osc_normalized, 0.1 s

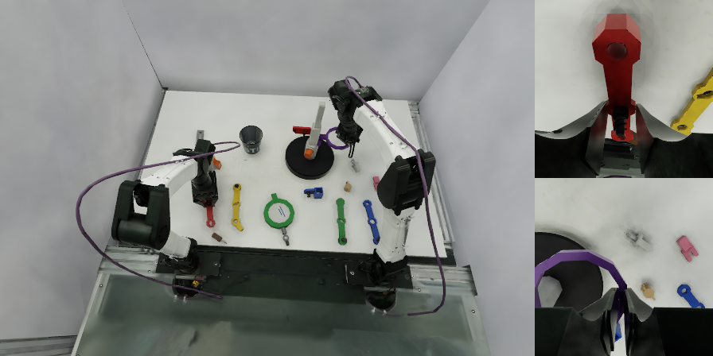R 407 -208 163, 33 -37 -87, -53 -83 15, 8. L 206 270 40, 7 3 -100, 22 -98 -1, 28. Camera -159 42 930, 47 3 -88, 6 -100 0

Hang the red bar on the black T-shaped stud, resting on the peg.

[-0.001, 0.007, -0.002, 0.002, 0.003, 0.005, 1.00, 0.050, -0.017, 0.037, 0.018, -0.047, -0.029, 1.00]
